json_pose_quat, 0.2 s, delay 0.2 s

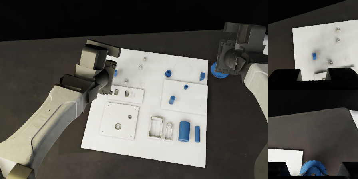R 531 -345 58, 63 -12 -77, -17 -98 1, 29. L 494 47 54, 60 -24 -76, -37 -93 0, 10. Camera 154 -14 735, 42 -4 -91, -7 -100 1
{"right": {"position": [0.531, -0.345, 0.058], "rotation": [0.032, 0.936, -0.080, 0.341], "gripper": 0.029}, "left": {"position": [0.494, 0.047, 0.054], "rotation": [0.066, 0.921, -0.177, 0.340], "gripper": 0.010}}

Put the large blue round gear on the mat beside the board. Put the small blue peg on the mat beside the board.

{"right": {"position": [0.528, -0.373, 0.060], "rotation": [0.046, 0.923, -0.107, 0.368], "gripper": 0.018}, "left": {"position": [0.507, 0.113, 0.080], "rotation": [0.047, 0.917, -0.114, 0.380], "gripper": 0.004}}
